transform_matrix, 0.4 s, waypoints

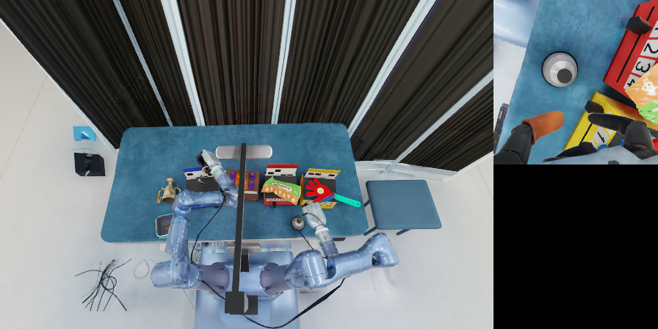R 285 -292 143, 24 10 -97, 89 36 26, 25, tips 3 102 110, -8 124 134, -13 79 74, -29 84 66, -47 88 59. L 511 207 208, -9 52 -85, 99 16 0, 0, tips -4 106 101, 14 114 129, 23 76 91, 36 81 75, 55 88 71. Camera -86 -26 1383, 46 1 -89, -1 -100 -2
right matrix: -0.376 0.895 0.240 0.285 0.927 0.363 0.097 -0.292 0.000 0.259 -0.966 0.143; gripper: 0.025; thumb: 0.003 0.102 0.110; index: -0.008 0.124 0.134; middle: -0.013 0.079 0.074; ring: -0.029 0.084 0.066; little: -0.047 0.088 0.059
left matrix: -0.137 0.987 -0.087 0.511 0.840 0.163 0.517 0.207 0.524 -0.002 -0.852 0.208; gripper: 0.000; thumb: -0.004 0.106 0.101; index: 0.014 0.114 0.129; middle: 0.023 0.076 0.091; ring: 0.036 0.081 0.075; little: 0.055 0.088 0.071

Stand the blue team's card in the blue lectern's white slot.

right matrix: -0.376 0.895 0.240 0.285 0.927 0.364 0.096 -0.292 -0.001 0.259 -0.966 0.143; gripper: 0.030; thumb: 0.003 0.102 0.109; index: -0.008 0.123 0.134
left matrix: -0.130 0.988 -0.082 0.512 0.842 0.154 0.518 0.205 0.524 -0.002 -0.852 0.208; gripper: 0.028; thumb: -0.003 0.103 0.110; index: 0.014 0.124 0.133
